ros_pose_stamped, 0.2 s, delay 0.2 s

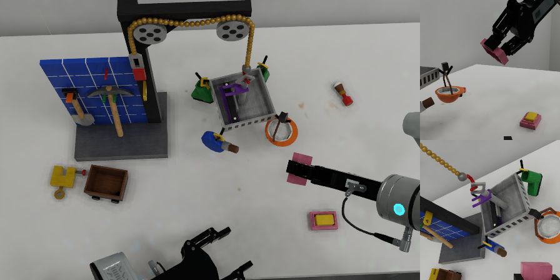R 323 -96 153, 50 57 -66, 4 -77 -64, 29. L 227 12 73, 46 -85 -26, -88 -48 0, 53. Camera 102 53 794, 39 -2 -92, -6 -100 0
right_pose: {position: {x: 0.3225, y: -0.0957, z: 0.1529}, orientation: {x: -0.908, y: 0.070, z: -0.247, w: 0.331}}
right_gripper: {position: 0.0292}
left_pose: {position: {x: 0.2273, y: 0.0124, z: 0.0725}, orientation: {x: 0.682, y: -0.406, z: 0.522, w: 0.311}}
left_gripper: {position: 0.0526}

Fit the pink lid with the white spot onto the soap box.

right_pose: {position: {x: 0.3168, y: -0.1196, z: 0.1263}, orientation: {x: -0.914, y: 0.268, z: -0.175, w: 0.248}}
right_gripper: {position: 0.0183}
left_pose: {position: {x: 0.2278, y: 0.0129, z: 0.0720}, orientation: {x: 0.683, y: -0.404, z: 0.523, w: 0.312}}
left_gripper: {position: 0.0528}
